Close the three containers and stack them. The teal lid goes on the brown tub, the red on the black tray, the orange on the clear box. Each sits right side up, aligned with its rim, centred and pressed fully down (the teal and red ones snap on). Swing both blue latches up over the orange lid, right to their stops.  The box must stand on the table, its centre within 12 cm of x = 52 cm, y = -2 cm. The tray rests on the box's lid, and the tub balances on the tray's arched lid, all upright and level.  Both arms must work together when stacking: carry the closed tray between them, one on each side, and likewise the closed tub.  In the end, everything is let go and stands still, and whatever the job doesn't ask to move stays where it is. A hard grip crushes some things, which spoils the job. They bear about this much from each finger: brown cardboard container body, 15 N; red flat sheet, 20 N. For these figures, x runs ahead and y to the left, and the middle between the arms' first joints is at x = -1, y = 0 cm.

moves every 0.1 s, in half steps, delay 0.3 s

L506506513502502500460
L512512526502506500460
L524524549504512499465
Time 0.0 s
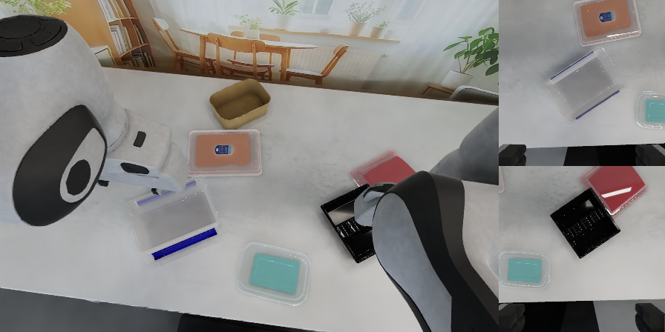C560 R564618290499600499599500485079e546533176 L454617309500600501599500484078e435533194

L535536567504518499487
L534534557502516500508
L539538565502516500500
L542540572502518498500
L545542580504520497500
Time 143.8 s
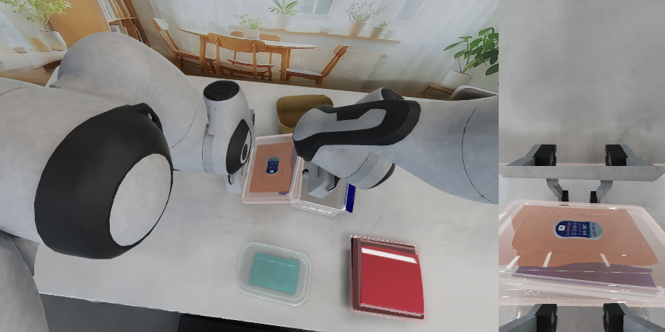C560 R538672350461592508516498599033e570548261 L500685356515599497516501599035e459552284

R477498494496498503500 L506454489
R475498494494498503500 L506454487
R474496492495498505500 L506456487
R474496492495498505500 L506458487
R476494492495498505500 L508458485
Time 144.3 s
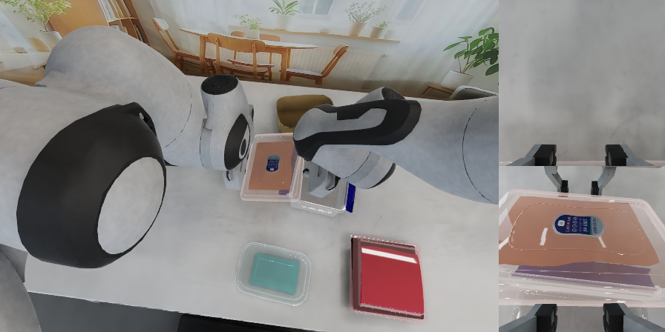C560 R538672350461592508516498599033e569548261 L499681356515599497516501599035e459550282

R476494492495498505500 L510460484
R478494491495498505500 L514460484
R480494491495498505500 L516462483
R484494490495498505500 L520466483
R486492490495498505500 L521468482
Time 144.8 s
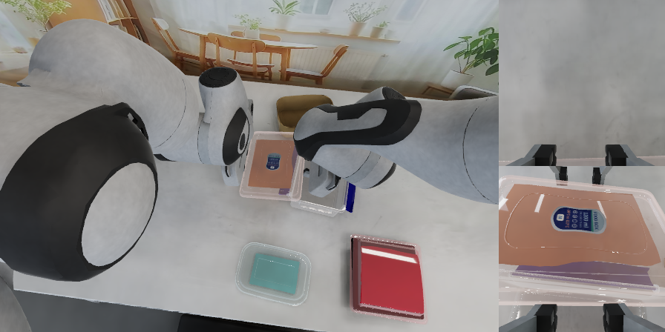C560 R539672350462592508516498599033e569548261 L499677356515599497516501599035e458548279

R488492488495498505500 L525470480
R492492487495498505500 L529470479
R494492487495496505500 L533472479
R496490486495496505500 L533474479
R496490486495496505500 L533476479
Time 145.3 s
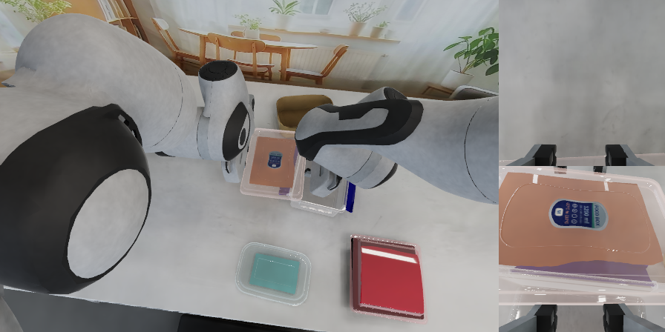C560 R539672350462592509517498599033e570548261 L500673357516599497516500599035e458546277

R494490487497494505500 L533478479
R492490487497494505500 L533480479
R492490487497494505500 L531482481
R488488488497494505500 L527486481
R484488488497494505500 L523488482
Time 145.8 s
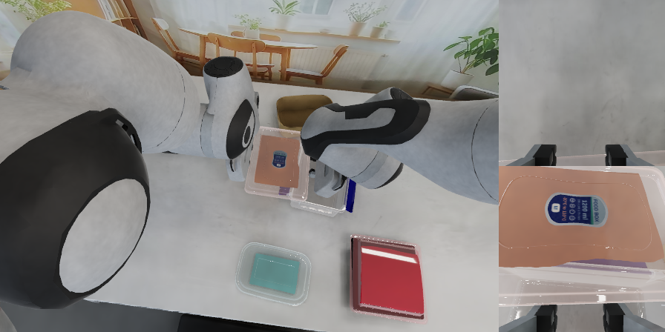C560 R542672350462592508518499598033e571548260 L502670356516599498516500599035e458545276

R482488489497492505500 L521492482
R480488489497492505500 L520492483
R480488489497492505500 L520492483
R480488489497492505500 L520492483
R480488489497494505500 L520492483
R480488489499494504500 L520492483
R480488489499494504500 L520492483
R480488489499494504500 L520494483
R480488489499494504500 L520494483
R480488489499494504500 L520494483
R480488489499494504500 L520494483
R482488489499494504500 L522494484
R484488488499494504500 L524494484
R488488488499494504500 L528494483
R492488487499494504500 L532494483
R496488486499496504500 L536494484499502496500
R500488486497496505500 L538494484
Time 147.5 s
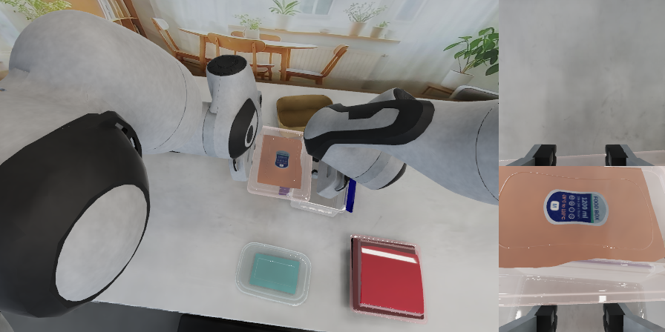C560 R543672349462592508518499598033e571547260 L504669355515599497516500599035e459544275

R502488488497496505500 L542496485
R506488487499498504500 L546496485
R508486487 L548498486499504496500
R510486486 L550500486
R510486486499498506500 L551502488
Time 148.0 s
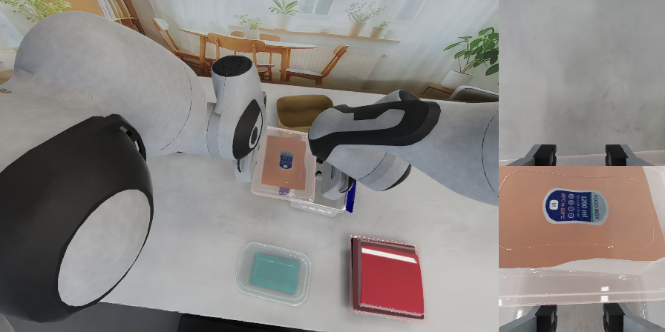C560 R546673349462592508519499598033e572547259 L506669355516599498517500599035e459544275

R510484486 L551506488497504496500
R510484486499498506500 L551508488
R510484486499500506500 L549510488498504498500
R508484487499500506500 L549512488498504498500
R508482487499500506500 L549512488498504498500
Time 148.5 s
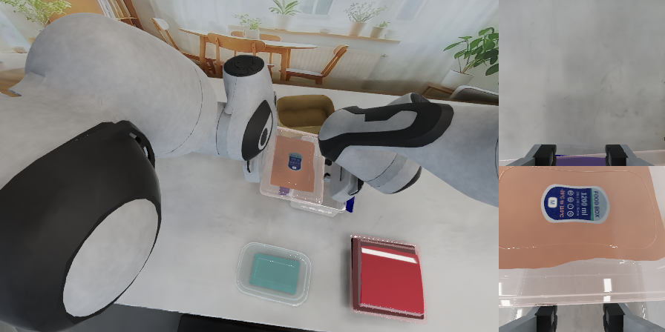C560 R551673347463592509521499598033e574547258 L512667354516599498519499598035e461544274

R508482489499500506500 L547512490497504496500
R506482489499500506500 L545514491495504497500
R498482490499498506500 L539512490495504497500
R496482490499498508500 L537512490
R496482490499498508500 L537512490
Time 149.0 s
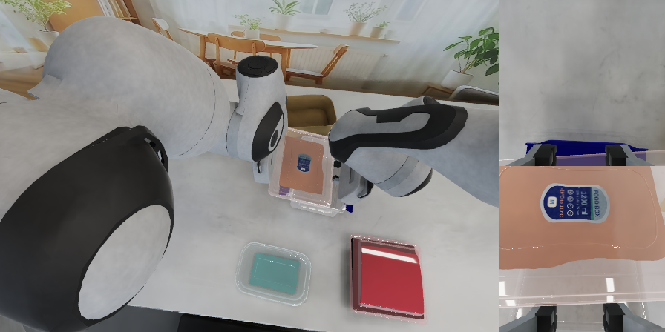C560 R557673346463593509523499597033e575546257 L517667353516599498521499598035e463545275

R493482493499498508500 L533512491
R493482493499498508500 L533512491498502498500
R493482493499498508500 L531512491
R491482491499498508500 L531512489
R489482492499498508500 L529512489
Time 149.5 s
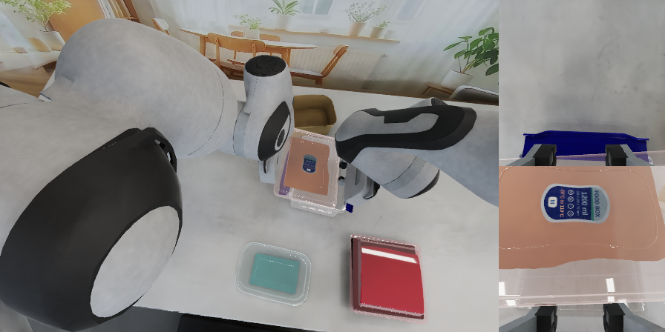C560 R560673345464593510524499597033e576546256 L520667353516599497522500598035e464546275

R487482492499498508500 L525512490
R483482495499498508500 L523512490
R481482495499496508500 L521512491
R481482495499496508500 L519512491
R479482495499496508500 L519512491
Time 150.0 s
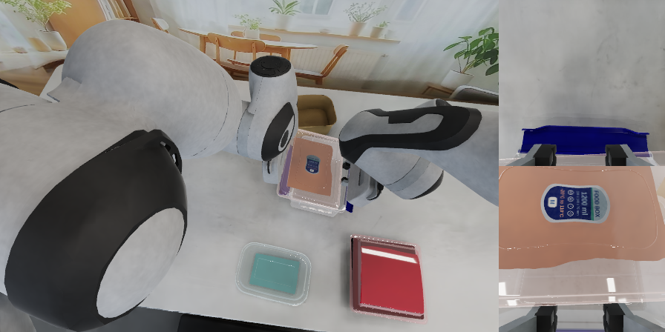C560 R561673345464593510524499597033e576546256 L522668353515599497523500597035e465547275

R479482495499496508500 L519512493
R481482495499498508500 L519510493
R481482495499498508500 L519510493
R479482495499498508500 L519510493
R479482495499498508500 L519510491
R479482495499496508500 L519510491
R479482495499496508500 L519510491
R479482495499496508500 L519510491
R481482495499498508500 L521512491497502496500
R483480495499498508500 L523512492
R487480494499498508500 L527514492
R491480493499498508500 L531516491
R496480490499500508500 L537518490497504496500
R498480490499500508500 L539518490497506496500
R500482490499500508500 L541520489497506496500
R498482490499500508500 L541520489497506496500
R493482493501500508500 L535518490
R493484493501500508500 L535516490
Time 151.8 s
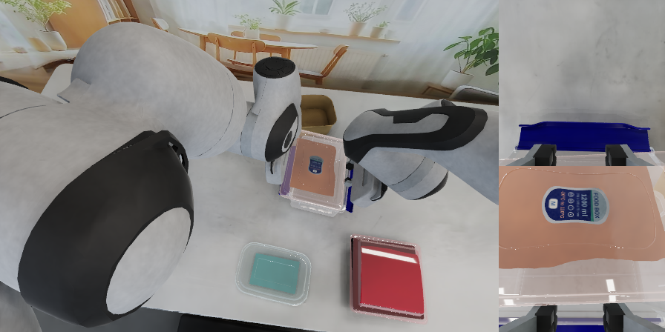C560 R564673344464593510525499597033e577546255 L524669353515599496524500597035e466548276

R493484493501500508500 L535516490
R493486493501500508500 L535514490
R493486493501500508500 L533514491
R489486496501498508500 L531514491497502496500
R487486496501498508500 L529512491
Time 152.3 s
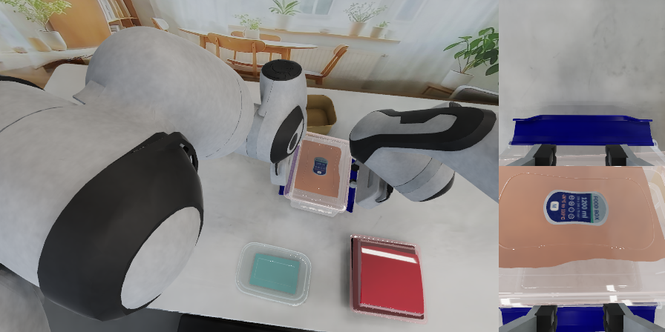C560 R566673343464593511527499596033e578545254 L527670353515599496526500597035e467549277

R485486496499498508500 L527510492
R483486497499498508500 L525508492
R481486497499498508500 L523508492
R479486497499498508500 L521508491
R479486497499498508500 L521508491
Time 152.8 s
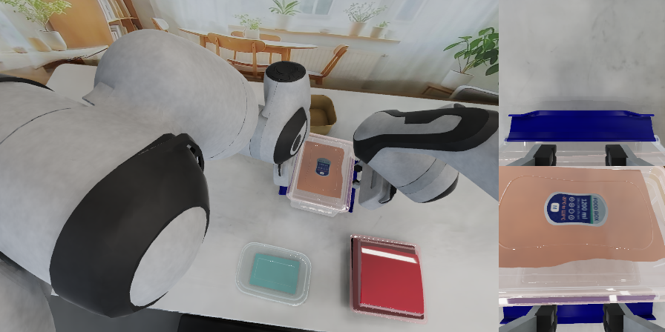C560 R568673343464593511528499596033e578545254 L529671353515599496526500596035e468550278

R479486497499498508500 L521506491
R479486497499498508500 L521506491
R479486497499498508500 L521506491
R479486497499498508500 L521506491
R479486497499498508500 L521506491
R479486497499498508500 L521506491
R479486497499498508500 L521506491
R479486497499498508500 L521506491
R479490497499498508500 L521508493
R479494497499498508500 L521508493
R479498497499498508500 L521510493499502496500
R481504497499498508500 L521512495
R482508499501498508500 L521516495
R480510501501498508500 L522518497
R480514501501498508500 L522520497
R480516503501498508500 L522520497
R481516505501498508500 L520520499
R483516505503498506500 L520518499
R483514507503498506500 L518518501
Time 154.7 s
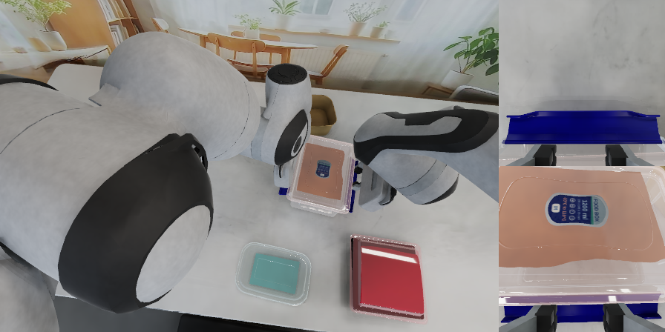C560 R568674342464593510528500596033e578546254 L529673352515599495527501596035e469551278

R483514507503498506500 L518518501
R483514505501498506500 L518518501
R483512505501498506500 L516518501
R485510506501498506500 L516516501
R485508506503496506500 L516514501
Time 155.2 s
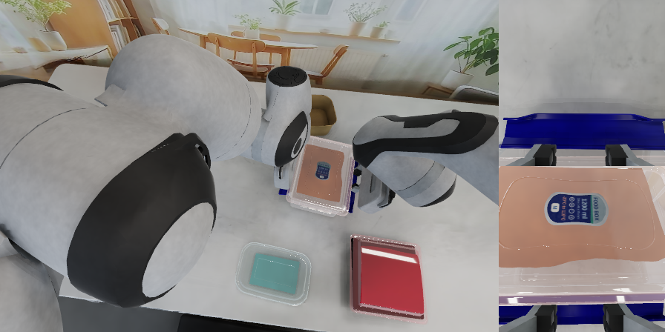C560 R568676342463592511528500596033e579547255 L529674352515599494527501596035e469552279

R485506506503496506500 L516512501
R485504506503496506500 L516512501
R485504506503498506500 L516512501
R485504506503498506500 L516512501
R485504506501498506500 L516512501
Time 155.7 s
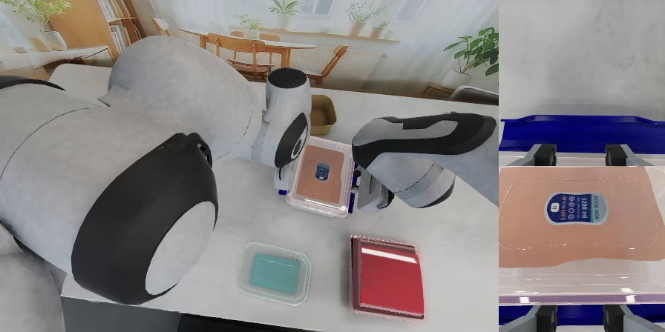C560 R568677342463592511528500596033e580547256 L529675352514599494527502596035e469552280

R485504506501498506500 L516512501
R485504506501498506500 L516512501
R485504506501498506500 L516512501
R485504506501498506500 L516512501
R485504506501498506500 L516512501
R485504506501498506500 L516512501
R485504506501498506500 L516512501
R485504506501498506500 L516512501
R483506509501498506500 L515510504
R481506509501496506500 L513510504
R477506510501496506500 L509508505
R474508512501496506500 L505508505
R470508515501496506500 L501508506503498495500
R466508516501494506500 L495508509
R464508516501494506500 L493508507503498495500
R462508516501494506500 L493506507501498494500
R464508514501494506500 L495506505501498494500
R465508512501496506500 L496506503501498494500
R469508509499496506500 L500506500501500494500
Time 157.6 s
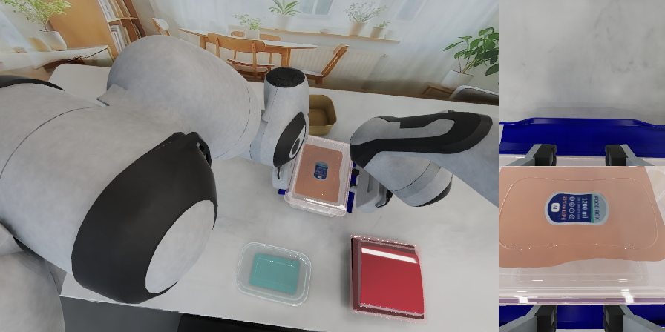C560 R567677343464592511527500596033e579547256 L528675353514599494526502596035e469552280

R471508507499496506500 L502506500501500494500
R473508506499496508500 L504506499501500494500
R473508506499496506500 L504506499501500494500
R473508506499496506500 L504506499501500494500
R473508506499496506500 L504506499501500494500
R473508506499496506500 L504506497501500494500
R473508506499496506500 L504506497501500494500
R473508506499496506500 L504506497501500494500
R475508506499496506500 L504506497501500494500
R475508506499496506500 L504506497501500494500
R475508506499496506500 L504506497501500494500
R475508506499496506500 L504506497501500494500
R484502503499498504500 L496502501503500495500
R494496501498500502500 L490496502504500497500
R510494496 L475494506
R523492492 L461492510
R537490488 L450492514
R548490484 L440490516501500494500
R548492484499500506500 L439496514500502488500
R544492485500498510500 L447500509497502482500
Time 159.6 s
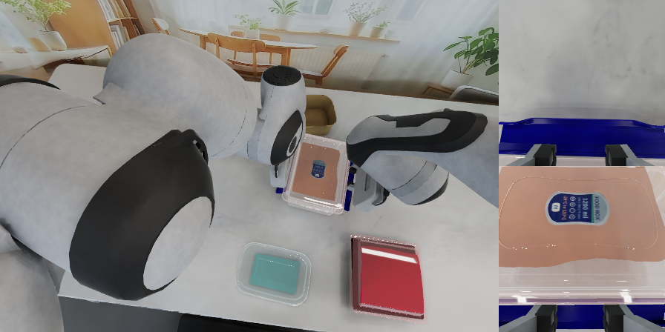C560 R566677344464592511527499596033e579548257 L527675354514599495525502597035e468552280

R539496488502496514500 L458506503496502474500
R533498491503496518500 L465510499495502470500
R527500494505498521500 L467514499495502468500
R524504496506498523500 L468518503497500466500
R522508498508498525500 L468522505497500466500
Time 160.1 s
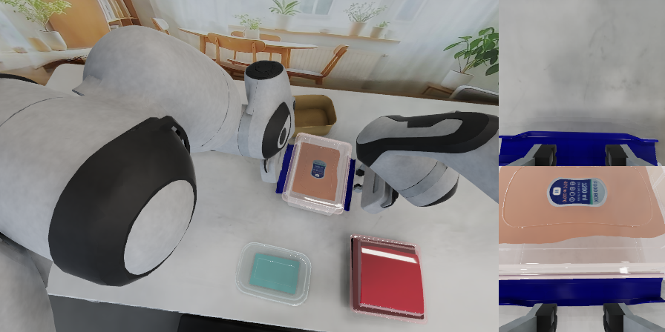C560 R571677342463592511528500596033e581548256 L523674356521597492526502597035e464552282

R522510500508498525500 L471524507497500466500
R522510500508498525500 L471524507497500466500
R523508502508498525500 L473524506497500466500
R523506502508498525500 L475522508497500468500
R521504503510498523500 L475520510497498470500
